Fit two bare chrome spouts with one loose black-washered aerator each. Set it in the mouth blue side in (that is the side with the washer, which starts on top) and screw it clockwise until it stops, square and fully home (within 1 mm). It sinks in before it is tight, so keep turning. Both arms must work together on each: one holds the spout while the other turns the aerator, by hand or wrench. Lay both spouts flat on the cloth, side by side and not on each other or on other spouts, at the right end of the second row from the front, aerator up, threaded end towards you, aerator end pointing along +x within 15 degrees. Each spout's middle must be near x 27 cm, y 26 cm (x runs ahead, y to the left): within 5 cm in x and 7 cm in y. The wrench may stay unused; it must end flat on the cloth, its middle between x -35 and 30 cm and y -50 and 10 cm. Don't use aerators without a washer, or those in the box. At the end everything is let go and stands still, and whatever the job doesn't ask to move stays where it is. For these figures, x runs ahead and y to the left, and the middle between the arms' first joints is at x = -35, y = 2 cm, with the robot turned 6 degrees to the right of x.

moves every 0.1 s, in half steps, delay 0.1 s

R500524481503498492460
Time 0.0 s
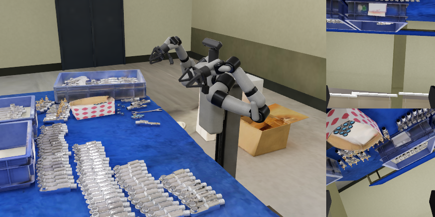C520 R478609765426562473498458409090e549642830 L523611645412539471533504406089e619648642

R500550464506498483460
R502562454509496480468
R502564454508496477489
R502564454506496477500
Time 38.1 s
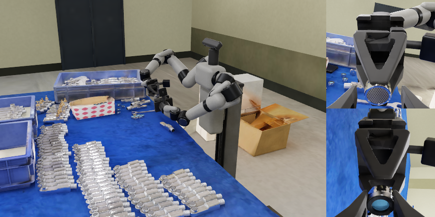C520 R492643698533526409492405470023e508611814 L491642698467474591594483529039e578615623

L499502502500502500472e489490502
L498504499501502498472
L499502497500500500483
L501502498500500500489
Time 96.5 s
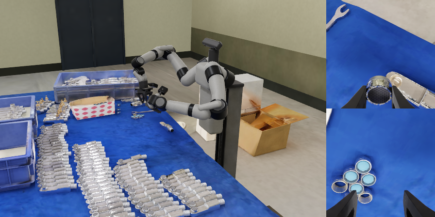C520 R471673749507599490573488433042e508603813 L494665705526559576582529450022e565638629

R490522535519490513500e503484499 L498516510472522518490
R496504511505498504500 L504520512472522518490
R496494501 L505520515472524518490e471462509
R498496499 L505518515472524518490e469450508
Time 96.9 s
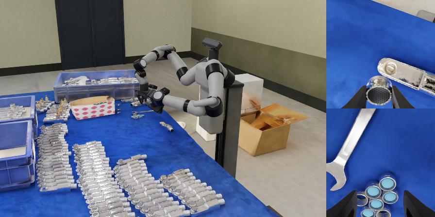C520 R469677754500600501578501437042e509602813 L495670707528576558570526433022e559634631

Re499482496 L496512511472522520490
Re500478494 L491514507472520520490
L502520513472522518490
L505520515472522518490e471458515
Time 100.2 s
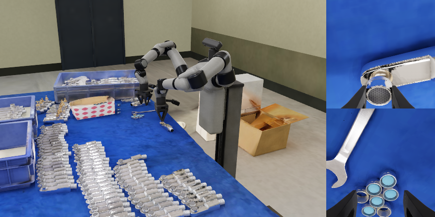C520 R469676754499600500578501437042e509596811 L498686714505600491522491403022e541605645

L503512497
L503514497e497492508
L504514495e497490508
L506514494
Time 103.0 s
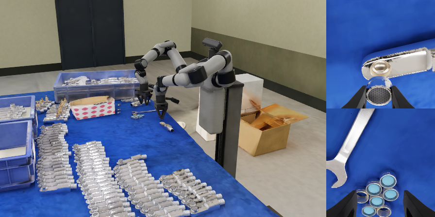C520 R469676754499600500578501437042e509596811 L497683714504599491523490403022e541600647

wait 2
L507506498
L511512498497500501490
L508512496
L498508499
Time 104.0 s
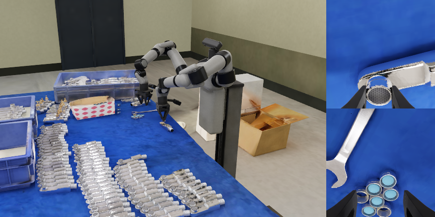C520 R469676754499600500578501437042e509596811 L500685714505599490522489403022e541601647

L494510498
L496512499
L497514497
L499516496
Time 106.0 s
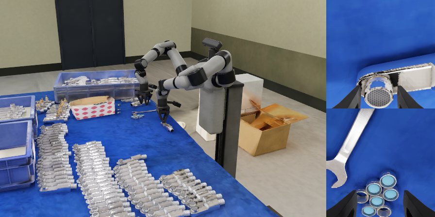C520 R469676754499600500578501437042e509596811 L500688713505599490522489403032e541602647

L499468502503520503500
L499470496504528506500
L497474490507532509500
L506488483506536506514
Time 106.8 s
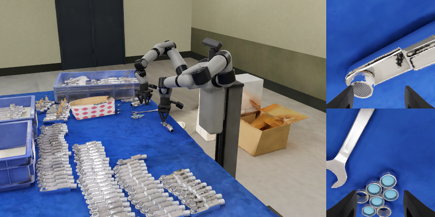C520 R469676754499600500578501437042e509596811 L501684708495600497483496402045e546601643

R527498461497466501500 L513498481507538505500
R539500450496458499500 L508494484506538506500
R543510456498460495500 L509494482506536506500
R542510454497460497500 L511496483508536507500
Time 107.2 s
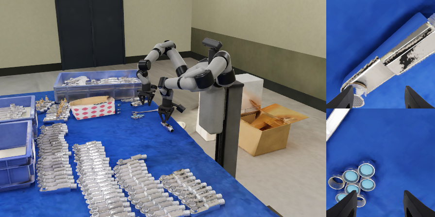C520 R474675747499600498589500455042e508595809 L503684704491600503458499409045e549604639

R542510449496458499500 L511496481509538505500e523548472
R545512446496462499500e483512477 L513498481505534504500e520552475
R548514443497468497500e480514472 L512502485505528504500
R545518452498476495500 L512500490506524502500
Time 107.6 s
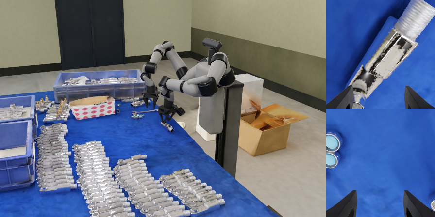C520 R482676736499600495598500481042e505595804 L505684701488599510437500423045e552613635

R543518452497478497500 L509500488506522502500
R543514445496476499500 L509500486503524503500
R548516443499474497500 L511500487503524503500e519550490
R534514465499484496500e483510470 L511502493504514501500e515520493
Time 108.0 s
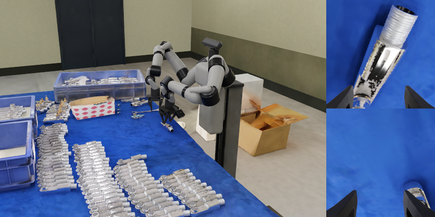C520 R489678726500600493600500498042e502595798 L506684698488598515424501434045e555623632

R532512469499486496500e485514476 L507498492502512501500
R529510468499488497500 L503496491501514503500
R529510468498486499500 L506500494504514501500
R523508472498488499500 L511500500504512501500e515472493
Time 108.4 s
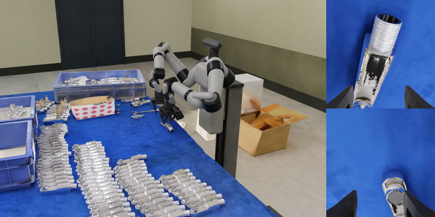C520 R495680719502600493600498509042e499595791 L506683696488598518419500442045e558629631

R517508476498492499500 L508500495502508501500e514440490
R514506479498492499500 L498494487497506501500
R512504483 L489492483496504505500
R510504484498496499500 L499498496e506454500
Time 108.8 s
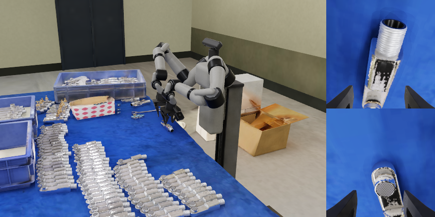C520 R498681715503600492599498515042e498595787 L508684696489597520415501448045e560622630

R506502489 L502498490501512503500e512392507
R502502494 L499492480502520507500
L491484467498522510500
L484482475497512509500
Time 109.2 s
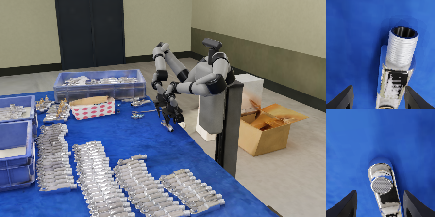C520 R499682714503600492599498516042e498595786 L511686696492597525410504457045e562605633

L481480487495506507500e501438528
L482484496498502506500e501488504
L497496503e502510494
Le503512492
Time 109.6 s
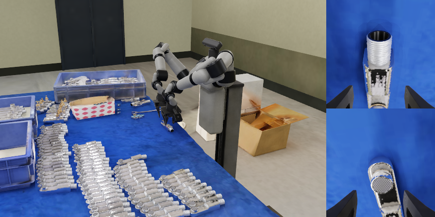C520 R499682714503600492599498516042e498595786 L508684693489597523408499460045e562590639

Le503512492
Le503512492
Le503512491
Le503512491
R503504499500494500493 L501504498504500501500
R503506499500488500493 L502510494508500503500
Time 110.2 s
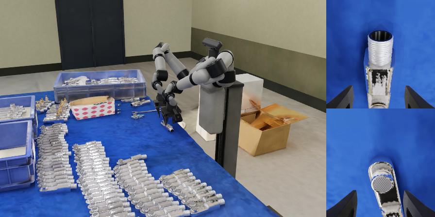C520 R499682713503600491599499517041e498595786 L508684693489596524408500460045e562590639

R504508501500484500500 L501518492
R506508502503486499500 L498518495
R507508505503490499500 L495516502e485484518
R505506504 L499512502e487474525
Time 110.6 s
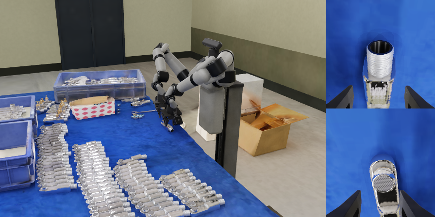C520 R499683712503600491597500525034e497595785 L509687692489596527408501460045e562589640

R505506504501492498500 L494506498
R503508503501488498500 L487504502500502506500
R505508504502490501500 L494508500
R504510506503490499500 L496510499e488480521
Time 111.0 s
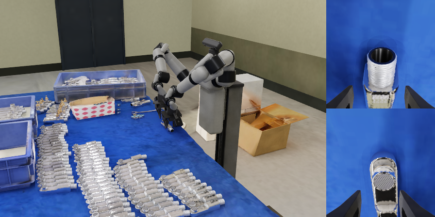C520 R499683712503599490595501531034e497595784 L509689693489596527408501460045e560586643

R504512506503488499500 L497510497e483476528
R504508506503492499500e503486492 L494502498497500503490
R505506508e503484492 L489496502499500504490
R499502508 L495498502499500502490
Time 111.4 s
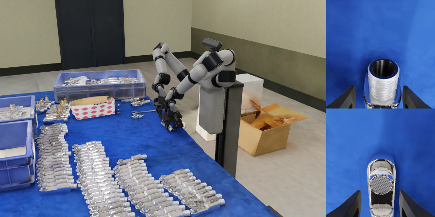C520 R500685711503599490593501537034e497595783 L509691692489596527408501460038e558584646

R498498506 L496500501e493486514
R500500506 L496500501499500502494e494484517
R500500506 L496498501
R501500504 L497498501499500502494
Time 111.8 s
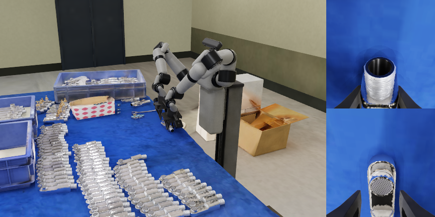C520 R500685712503599490593501537034e497594783 L509691692489596527408501461029e557582647

L500500500500500500495
L498502499500500500488
L498500499500500500488
L498500499500500500488
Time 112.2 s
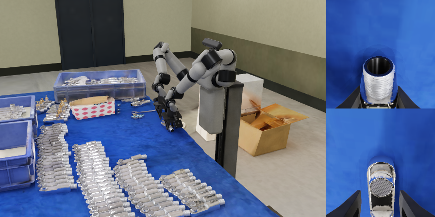C520 R500685712503600491593500537034e497593783 L509691692489596527408500461028e557582648

Le497492509
Le497492508
hold
hold
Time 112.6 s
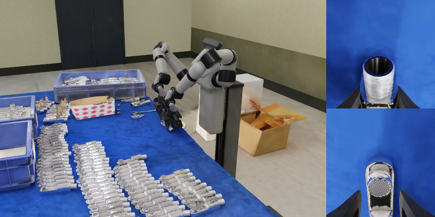C520 R500685712503600491593500537034e497593783 L509691692489596527408500461028e557581649

hold
R499506502
R499512502
R497516501
R498512499
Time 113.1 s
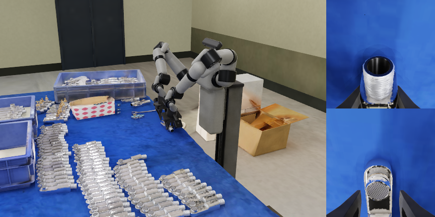C520 R500686713504600492593499537034e497593783 L509691692489596527408500461028e557581649

R496514499
R497514497
R497512497
R498510495
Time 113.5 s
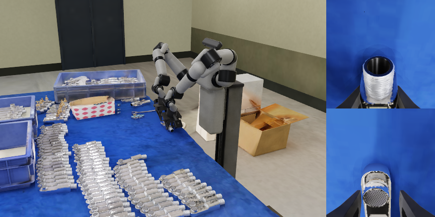C520 R501687713504600492593499537034e497594782 L509691692489596527408500461028e557581649

R495506496497500503495
R495506496497500503495
R495504496497500501495e501496496
R497504497497500501495e499496496
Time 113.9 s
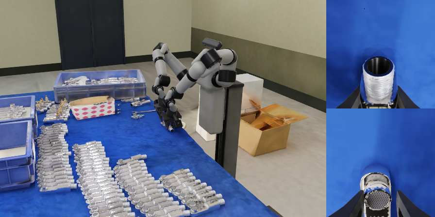C520 R501688713504600491593499537029e496595782 L509691692489596527408500461028e557581649

R496502499499500502495
R495498496499498504495
R495500496499500502495
R496500499499500502495
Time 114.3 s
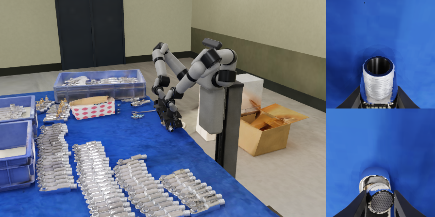C520 R501689713505600491593499537024e496594782 L509691692489596527408500461028e557581649

R498500499499500502495
R497500497499500502509
R496500499
hold
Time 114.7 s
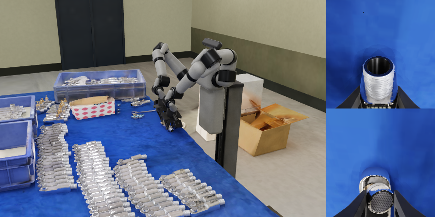C520 R500689713504600491593499537024e496594782 L508691692489596527408500461028e557581649

hold
R498500499500500500514
R498500499500500500508
hold
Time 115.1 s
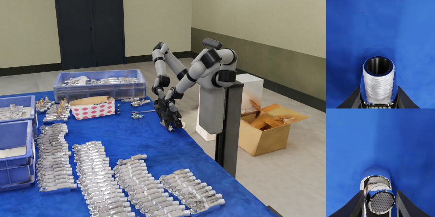C520 R500689713504600491593500537032e496594782 L508691692489596527408500461028e557581649

hold
hold
hold
hold
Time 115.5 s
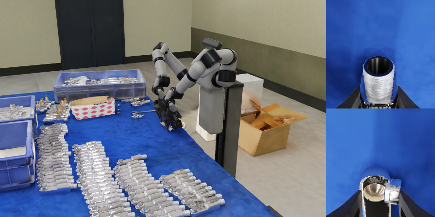C520 R500689713504600491593499537033e496594782 L508691692488596527408500461028e557581649

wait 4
L498500499
L494500498
L491500497
L486500493
L479500488
L473500486
